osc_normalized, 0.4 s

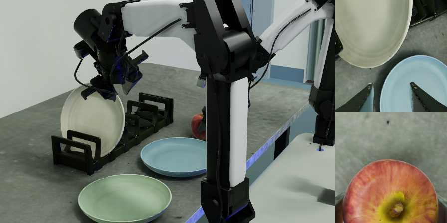R 299 -151 41, 52 15 -84, 28 -96 0, 67. L 362 148 205, 33 -52 -79, -40 -83 39, 29. Camera -297 998 573, 49 -79 -36, -85 -53 0

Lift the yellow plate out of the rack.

[0.000, 0.000, 0.000, 0.000, 0.000, 0.000, 0.40, 0.096, -0.172, 0.082, 0.037, -0.096, -0.080, 0.32]
